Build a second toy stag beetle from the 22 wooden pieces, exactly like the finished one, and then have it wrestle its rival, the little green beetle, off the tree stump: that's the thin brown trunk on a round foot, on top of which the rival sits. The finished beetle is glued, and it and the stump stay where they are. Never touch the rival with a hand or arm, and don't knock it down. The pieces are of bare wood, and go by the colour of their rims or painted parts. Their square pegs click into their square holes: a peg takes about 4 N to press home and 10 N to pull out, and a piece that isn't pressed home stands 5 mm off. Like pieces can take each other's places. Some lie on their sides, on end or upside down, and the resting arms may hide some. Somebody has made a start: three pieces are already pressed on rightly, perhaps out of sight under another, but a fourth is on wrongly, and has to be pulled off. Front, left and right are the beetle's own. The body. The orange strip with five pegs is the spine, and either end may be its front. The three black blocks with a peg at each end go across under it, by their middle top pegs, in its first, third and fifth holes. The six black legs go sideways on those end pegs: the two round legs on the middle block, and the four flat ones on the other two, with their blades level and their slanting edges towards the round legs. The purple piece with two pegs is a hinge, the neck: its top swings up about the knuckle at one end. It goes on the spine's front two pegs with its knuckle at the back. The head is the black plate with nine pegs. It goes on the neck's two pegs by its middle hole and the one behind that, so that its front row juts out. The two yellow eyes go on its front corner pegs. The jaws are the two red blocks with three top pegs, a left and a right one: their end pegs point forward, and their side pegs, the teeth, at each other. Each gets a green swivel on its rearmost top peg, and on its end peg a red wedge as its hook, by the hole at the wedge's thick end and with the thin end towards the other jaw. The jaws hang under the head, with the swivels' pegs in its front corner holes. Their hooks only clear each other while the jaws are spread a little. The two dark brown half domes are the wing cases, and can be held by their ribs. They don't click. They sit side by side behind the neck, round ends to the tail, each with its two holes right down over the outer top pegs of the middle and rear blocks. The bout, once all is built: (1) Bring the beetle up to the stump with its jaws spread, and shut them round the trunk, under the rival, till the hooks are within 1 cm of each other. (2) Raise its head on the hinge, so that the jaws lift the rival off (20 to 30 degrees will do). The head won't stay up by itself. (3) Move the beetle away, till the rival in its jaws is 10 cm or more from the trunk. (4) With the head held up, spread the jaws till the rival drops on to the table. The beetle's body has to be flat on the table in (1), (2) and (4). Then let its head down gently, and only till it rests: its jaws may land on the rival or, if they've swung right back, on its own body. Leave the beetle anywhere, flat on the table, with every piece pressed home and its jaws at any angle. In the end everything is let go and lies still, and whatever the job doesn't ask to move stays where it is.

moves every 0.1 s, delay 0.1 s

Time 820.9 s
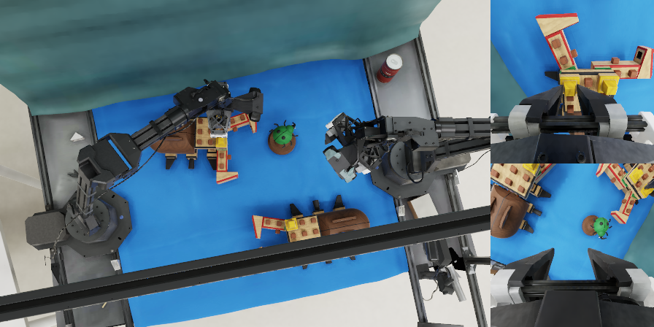C578 R554785316468595501437478574055 L477821349501600500499500400020

R502508501500501497500 L498509497
R502508502501501497500 L498512497498500502490
R501508502501500497500 L497515497498500502490
R502508502501500497500 L497515497498500502490
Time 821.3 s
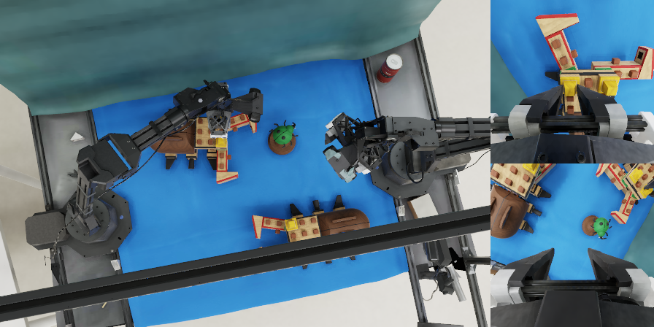C578 R554785316468595501437478574055 L477821349502600501499501400020

R502508502501501496500 L496517498498500503490
R502508502501501496500 L500500500500500500490
R502508502501501497500 L500500500
R501508502501500497500 L499502500
R502507501501500497500 L500502499
R502508502501500496500 L500502499
R501508501500500497500 L500502498
R502508502501500497500 L500502498
R502509501501500496500 L499503499
R502508501501500496500 L499503499499500501514
R502508502501501497500 L500501499500500500506
R502508502501501497500 L499502500
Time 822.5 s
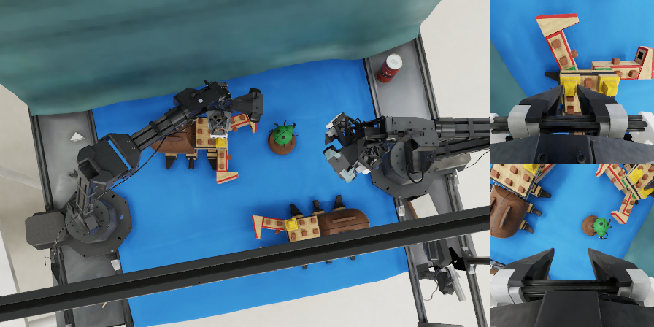C578 R554785316468595501437478574055 L477822349501600500499500400025

R502508502501500496500
R502508502501500497500
R501508502501500497500 L500502499
R501509501501500496500 L500502499
R502507501500501497500
R502508502501501497500
R502508502501500496500 L500502499
R502508502501501496500 L500501498
R502508502501500497500 L500502499
R501509502501501496500 L499502499
R501508502501501497500
R502508502501500496500
R502507502501500497500
R502508502501501496500
R501507502501501497500
R501507501501500497500 L499502499
R501508501501500497500
R501508502501501497500 L499502499
R502509502501500496500
R501508501500500497500 L500502499
R501508502501501497500
R502508501500501497500
R502508501501500496500 L500502498
R502507502501501497500
R502508502501501496500
R501508502501500497500
R502508502501501496500
R502508502501501496500
R501508502501501497500
R502508502501501496500 L500488499
R501508502501501497500 L499475499
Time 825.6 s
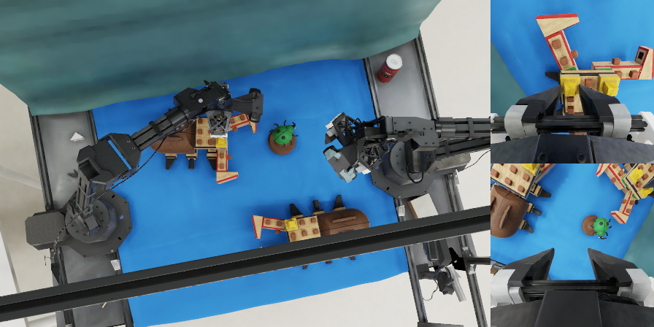C578 R554785316468595501437478574055 L477822349501600501499501400026

R501507501 L498466499500494500500
R502508501500500496500 L498460499501488498500
R502508501501500496500 L495466498502475498500
R502508502501500496500 L491475497502465498500
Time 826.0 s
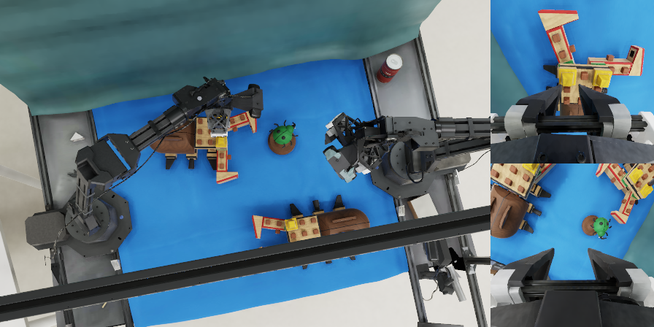C578 R554785316468595501437478574055 L476815347499600498509499400026

R501508501501500497500 L489483496501459499530
R501508502501501497500 L486487495500457499530
R501507502501501497500 L485490495500456499519
R501507502501500497500 L485491496501455499500
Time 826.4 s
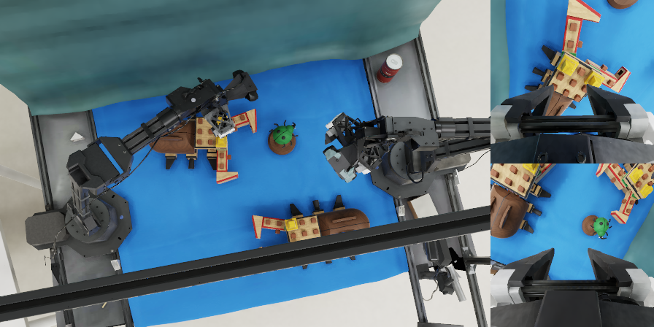C578 R554785316468595501437478574055 L473812345499600499557499418054

R501508501501500497500 L486491496501456499500
R501508502501500497500 L486493496500457499500
R502507501501500497500 L487493497501460499500
R502508501500500497500 L487494498501464499500
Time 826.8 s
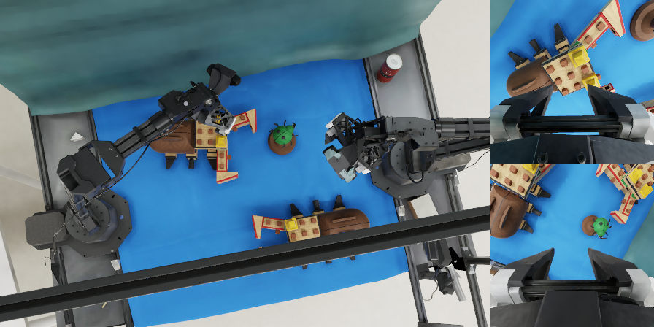C578 R554785316468595501437478574055 L469811342499600498592500461056

R502508501500500497500 L488497498501470499500
R502508502501501496500 L490501499501475500500
R502508502501501496500 L494507501502485499500
R502509502501500496500 L496515502502494499500
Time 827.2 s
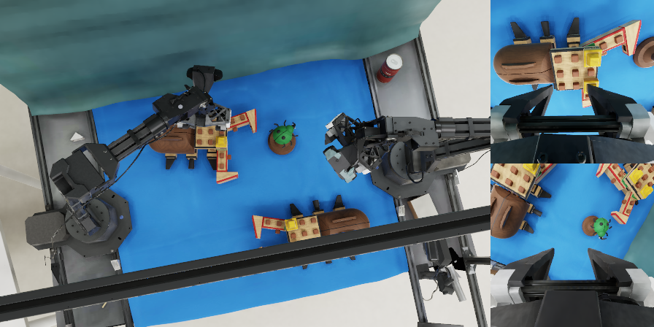C578 R554785316468595501437478574055 L467812340500600498600500495056

R502508503501501497500 L497510503
R502508502501500497500 L497504502
R502508502501501496500 L498499502
R502507502501500497500 L497497503
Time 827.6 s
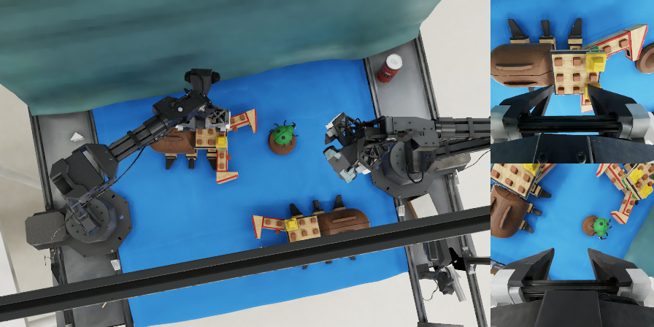C578 R554785316468595501437478574055 L467816340501600499600499498056

R502508502501501497500 L497497503
R502507502501501497500 L498496503
R502508502501500497500 L497496503
R502508502501500496500 L497497502
R502508501501500496500 L497496503
R502508502500501497500 L497497502
R501507501501500497500 L497497503
R501508501501500497500 L498496502
R501508502501501497500 L498496502
R502508501501500497500 L498496502
R502508502501500496500 L498497503
R502508502501500496500 L497496503
R502507503501501497500 L498496502
R502508501501500497500 L497496502
R502508502501501497500 L498497502
R502507502501500497500 L498497503
R502508502501500496500 L497497502
R502509502501500496500 L497496502
R501509502501501496500 L497496503
R501508502501501497500 L497496502
R502508501501500497500 L498496502
R502508502501500497500 L495497502501499501500
R502508502501500496500 L491497501501498502500
R502509502500501496500 L491497501501498502500
R502509501500501496500 L494499502
R502508501501500496500 L496502502
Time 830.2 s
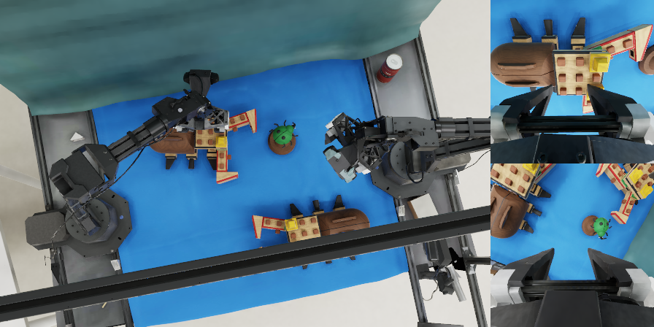C578 R554785316468595501437478574055 L465817340499600499600501499056

R502507501501500497500 L497503502500499501500
R502509502501501496500 L497504503
R501508502501500497500 L497506503
R501507501501500497500 L497508503
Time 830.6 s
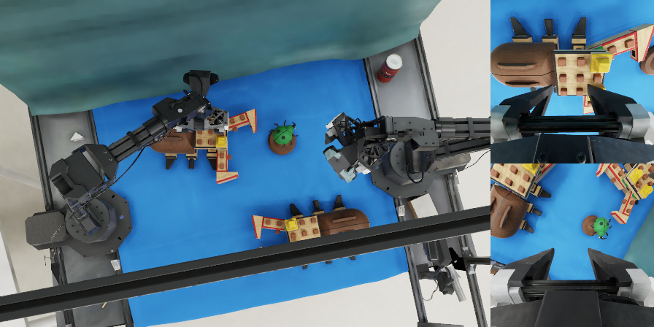C578 R554785316468595501437478574055 L465818340499600499600501499056

R501508502501500497500 L497510502
R502509502501500496500 L497509502
R502508502501501497500 L497510502
R502508502501501496500 L498511502
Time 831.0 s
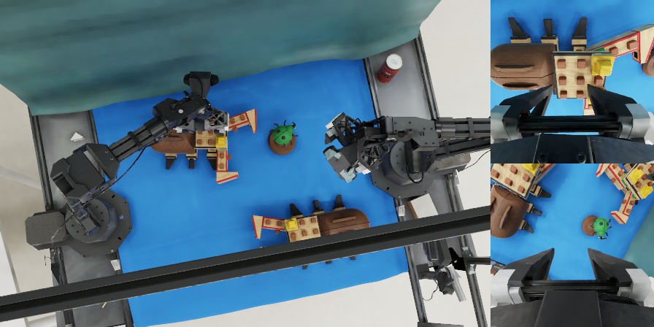C578 R554785316468595501437478574055 L465820340499600499600501499056

R501507502501501497500 L497510502
R502508501500500496500 L497509502
R501508502501500497500 L498510502
R502508502501501496500 L498509503
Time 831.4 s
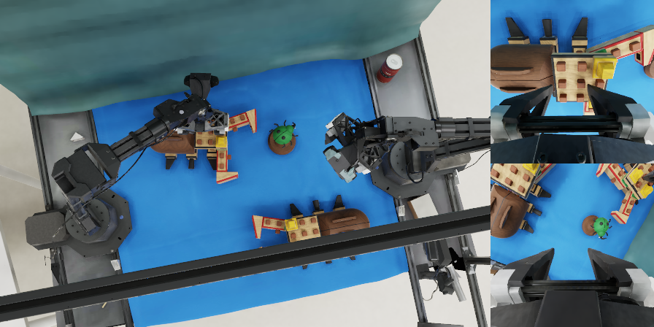C578 R554785316468595501437478574055 L465823340499600499600501499056

R502508501501500497500 L497507501
R502508502501501497500 L497506500
R501507502501500497500 L498507501
R502508502501501497500 L498507502
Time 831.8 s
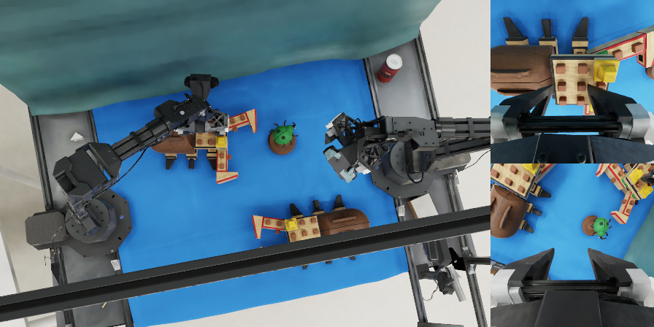C578 R554785316468595501437478574055 L465824340499600499600501499056

R502508502501500497500 L499506501
R502508502501500497500 L498506500
R502508502501501496500 L498505500
R502508502501501496500 L498504500
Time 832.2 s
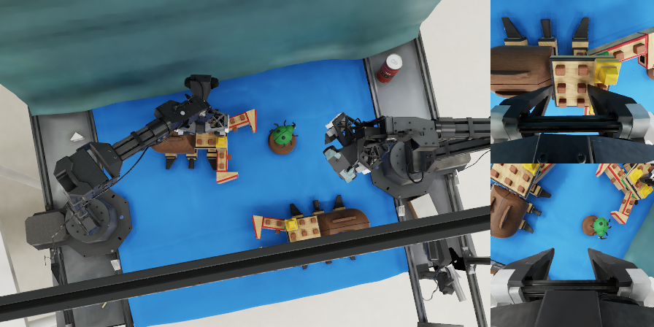C578 R554785316468595501437478574055 L465826340499600499600501499056

R502508502501500496500 L500500500500500500500
R502507501500500497500 L500500500
R502508501500500497500
R501508501501501497500
R501507502501501497500
R501508502501501497500
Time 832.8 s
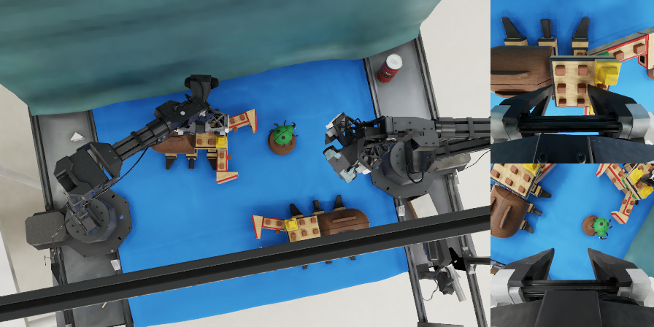C578 R554785316468595501437478574055 L465826340499600499600501499056

R501508502501501497500 L500499502
R502508502501500496500
R502508502501500496500 L500500500500499500460
R502508502501501496500 L500499501500499499460
R501508501501501497500 L499500501500500500460
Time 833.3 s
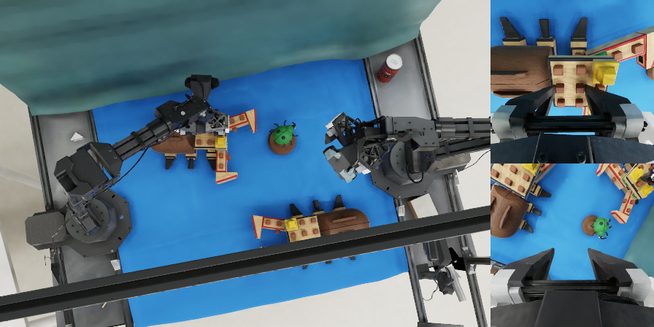C578 R554785316468595501437478574055 L465826340499600499600501499046

R502508502501500497500 L499500501500500500460
R501507501500500497500 L499500501500499500460
R502508502500500497500
R501507501501500497500
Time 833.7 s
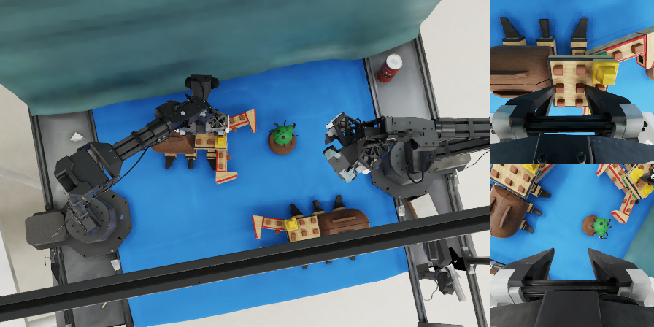C578 R554785316468595501437478574055 L465826340499600499600501499045

R501508502501501497500
R502508502501501496500
R502507502501501497500
R502508503501501496500
R501508502501501497500
R501508502501501497500
R502509502501501496500
R501508502501501497500
R501508502501501497500
R501508502501501497500
R502508501500501496500
R502508501500500496500 L498500501
R502509502501501496500
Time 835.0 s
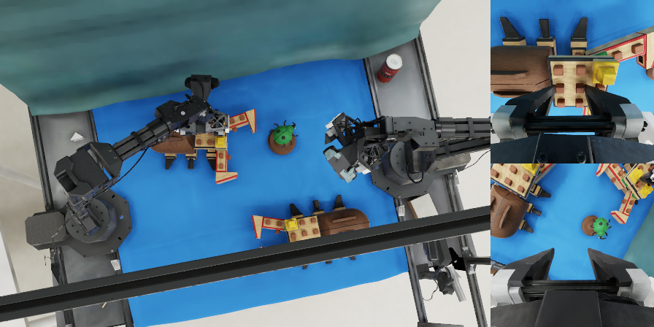C578 R554785316468595501437478574055 L465826340499600499600501499045

R502508502501501497500
R501508502501501497500
R502508502501501497500
R502508502501501496500
R502508502501500496500
R502508502501501497500
R502508502501501497500
R501507502501501497500
R501507502501501497500
R501508502500501497500
R502508502501500496500 L503497501501500499490
R502508502501501497500 L506495501502500498490
R502508501501500496500 L507496500
R502508502501501497500 L510494501502501498490
R501508502501501497500 L514494502502501498490
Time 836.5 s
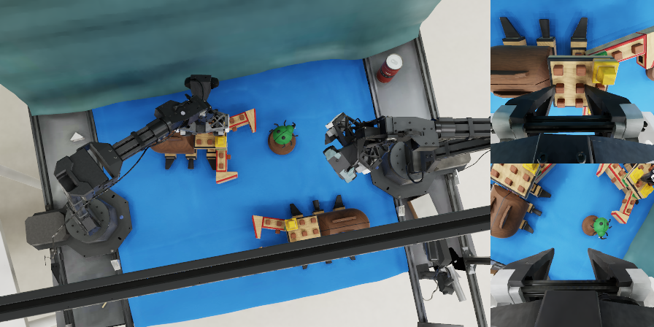C578 R554785316468595501437478574055 L465826340499600499600501500045

R502508502501500497500 L516494502502501498490
R502508502501501496500 L518494501502501497490
R502508501500501496500 L520493499502503498490
R502508502500501496500 L522494498502503498490
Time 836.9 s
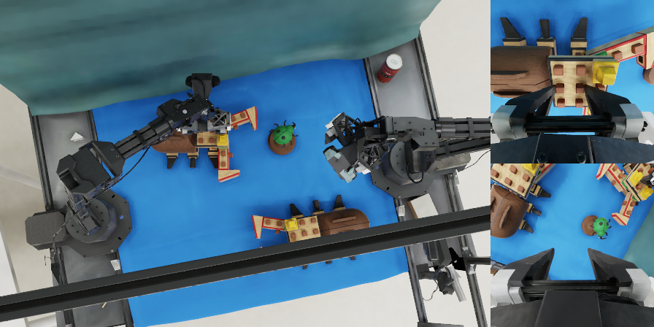C578 R554785316468595501437478574055 L467826341499600499600501502045

R502508501500500496500 L523493498502503497490
R502508502501500496500 L523494497502503497490
R501508502501501497500 L524494495502503498490
R501507502501501497500 L525493495502504498490
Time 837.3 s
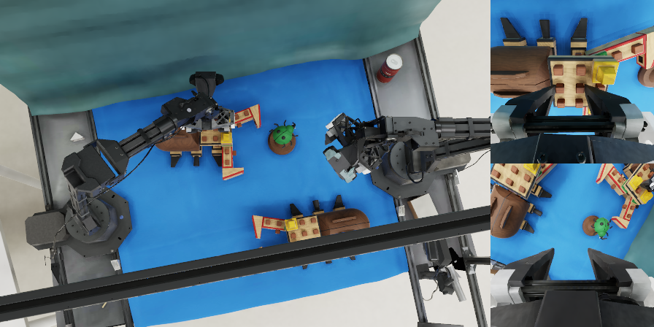C578 R554785316468595501437478574055 L470826342499600500600501503045

R501508502501500497500 L525494494501504497490
R501508503501501497500 L525494493501504497490
R502509502501500496500 L525493493501503497490
R501508502501500497500 L525494494501503498490
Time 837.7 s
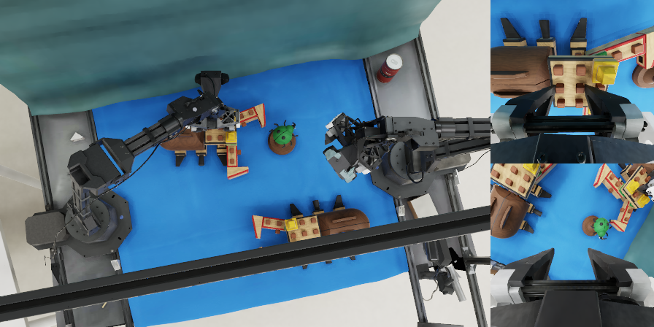C578 R554785316468595501437478574055 L473826343499600500600501503045

R502508502501501496500 L526494492501504498490
R501508502501501497500 L525494493501504497490
R502508502501500496500 L524493493501504497490
R502508503501501497500 L524494493501503497490
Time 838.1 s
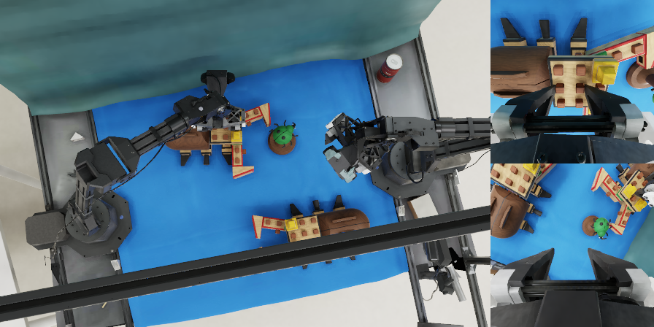C578 R554785316468595501437478574055 L477826344499600500600501502045

R502508503501501496500 L525494493501503497490
R502508502501500496500 L525493493502503497490
R502508502501500496500 L524494493501504498490
R501507502501501497500 L526494491501504498490
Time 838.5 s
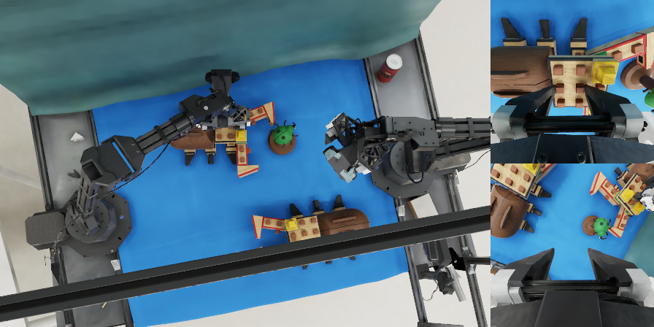C578 R554785316468595501437478574055 L480826344499600500600501503045

R501508501501501497500 L525494491501504497490
R501508502501500497500 L525494491501504497490
R501508502501501497500 L525494491502504497490
R501508502501501497500 L525494489501504498490
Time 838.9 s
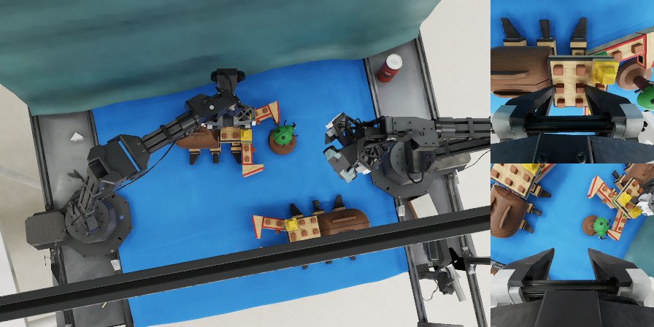C578 R554785316468595501437478574055 L484826345499600500600501503045

R502508502501500496500 L526493490501504497490
R502508502501500496500 L526494488501504497490
R502507502500501497500 L524494488501503497490
R501508501501501497500 L525494487501503497490
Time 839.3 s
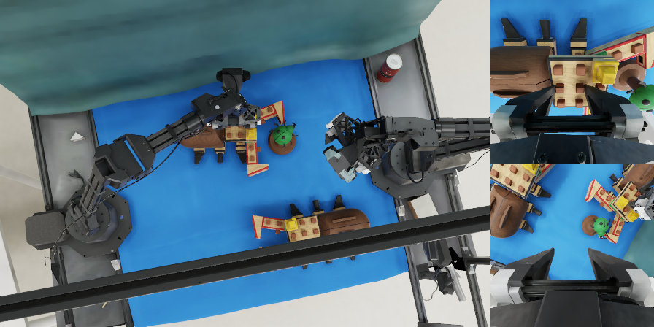C578 R554785316468595501437478574055 L488826345499600500600501503045

R502507502501500497500 L525493487501504498490
R502508502501500496500 L526495486501504498490
R501507502501501497500 L526494485501504497490
R501508501501500496500 L525493485501504497490
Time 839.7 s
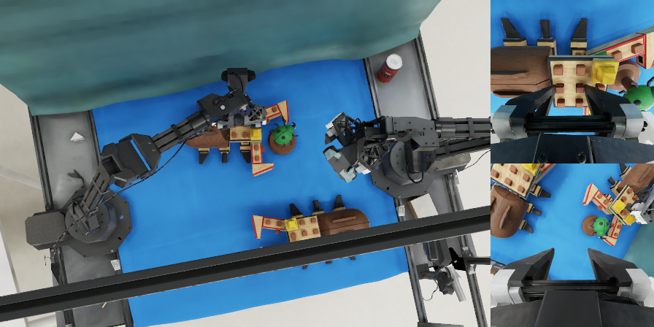C578 R554785316468595501437478574055 L491826345499600500600501504045

R502507501500500497500 L525494483501504497490
R501507501501500497500 L523494483501504498490
R502508502501501497500 L519493483500504497490
R501508501501500497500 L518493483500505497490
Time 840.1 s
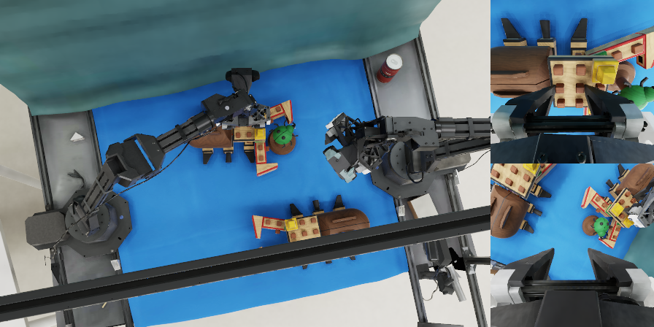C578 R554785316468595501437478574055 L494826345499600501600501504045

R501508502501500497500 L515496483500505498490
R502509502501500496500 L514499482499505499490
R502507501501500497500 L511501482499504500490
R502509502501501496500 L510501483499504500490
R502508502501501496500 L511501483499504500490
R502508502501500496500 L511501483499504499490
R502508502501500496500 L511500483499504499490
R501508502500501497500 L511501483499504499490
R501508501501501497500 L509501484499504500490
R501507501501500497500 L510501483499504500490
R501508503501501497500 L509502483499504500490
R502508502500501496500 L510501483499504500490
R502508502501500496500 L511501483499504500490
R502508501501500497500 L510501483499504500490
R502508501501500497500 L511501483499504500490
R502508502501500497500 L510501484499504499490
R501507503501501497500 L511501483499504499490
R502508502501500496500 L510502482499504500490
R502508502501500496500 L510501483499504500490
R501508502501500497500 L510501484499504500490
R502508501501500496500 L510502483499504500490
R501508502501500497500 L510501484499504500490
R502508502501501496500 L511501482499504499490
R501508501501500497500 L510501483499504500490
R502508502501501497500 L510501483499504500490
R501508502501500497500 L510502483499504500490
R502507502501500497500 L511500484499504499490
R502507502501501496500 L510501484499504499490
R502508502501501496500 L511501483499504500490
R502508502501500496500 L511500483499504499490
R501508502501500497500 L513500482499504498490
R501507501 L514497480500506498490
R501508501500501497500 L515495477500508498490
R502508502501501497500 L516494475500509498490
R502508501500500497500 L517493474500511497490
R502508502501500496500 L518492471500512497490
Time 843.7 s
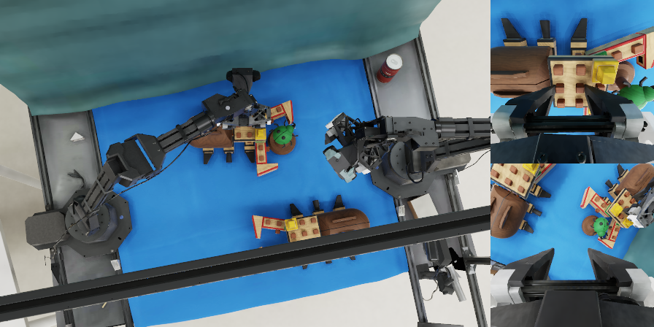C578 R554785316468595501437478574055 L494826345499600501600501503045

R501508503501501496500 L518494470500512498490
R502508502501500496500 L518495469500511498490
R502507502501500497500 L518494469499511498490
R502508502501500497500 L517494470499510498490
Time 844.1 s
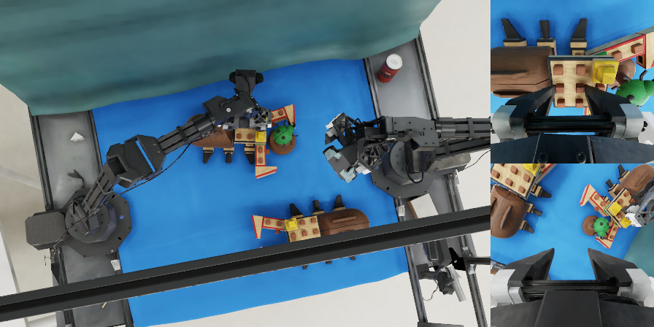C578 R554785316468595501437478574055 L495826344499600502600501497045

R501508502501501497500 L517493471499508498490
R501508502501501496500 L517494472499507498490
R502508502501500496500 L517493472499507497490
R502508503501501496500 L516494472499507498490
R501508501501500497500 L516494473499507498490
R502508501501500497500 L516495472499507498490
R502508503501501496500 L516494473499507498490
R501508502501501497500 L516494473499507498490
R502507502501500497500 L517494472499507498490
R502509502501501496500 L517493472499507497490
R502508502501501496500 L516494472499506498490
R501508502501500497500 L516494473499506498490
R502508502500501497500 L516494473499507498490
R501507503501501497500 L516495473499507498490
R502508501501500496500 L517493472499507497490
R502508502501500496500 L516494473499506498490
R502508502501500496500 L517493473499506498490
R501508502501500497500 L516495472499506498490
R502508502501500496500 L516494473499507498490
R501507502501501497500 L516493473499506497490
R502508502501500497500 L517493474499506497490
R501508502501500497500 L516494473499507498490
R501507503501501497500 L516494473499507498490
R502508502501501496500 L516494473499507498490
R502508502501500496500 L517494471499507498490
R501507502501500497500 L517494470499507498490
R501508501501501497500 L518494469499507498490
R501508502501501497500 L518494468499507497490
R502508502501500497500 L519494466499508498490
R502508502501500496500 L519494465499508498490
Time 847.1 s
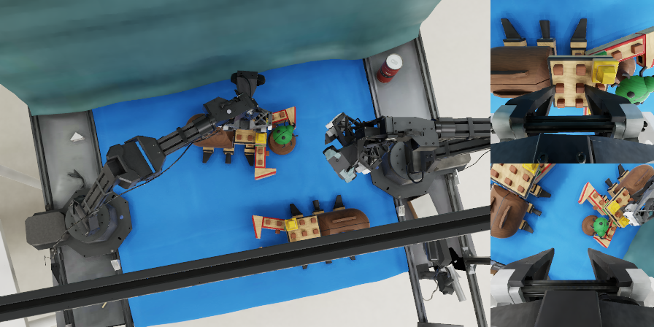C578 R554785316468595501437478574055 L495825343499600502600501494045

R502507502501501496500 L518494466498507498490
R502508502500501496500 L518495467498507498490
R501507502500500497500 L517494469499507498490
R502508501500500497500 L515495471498506498490
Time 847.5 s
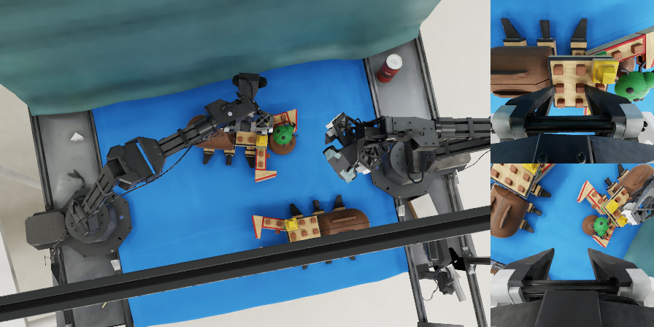C578 R554785316468595501437478574055 L496825342499600502600501493045

R501508502501501497500 L515497472498506498490
R501507502501501497500 L513500473498506499490
R501508502501501497500 L511501474498505500490
R501508502501501497500 L510503476498505500490
R502508502501501496500 L510502476498505500490
R502508501501500496500 L511502475498505500490
R502507502501501497500 L511502476498505500490
R501508502501501497500 L511502476498505500490
R502508502501501496500 L511501476498505499490
R502509502501501496500 L511503475498505500490
R501508502500501497500 L511502475498505500490
R501507501 L510502476498505500490
R502508501501500496500 L510503475498505500490
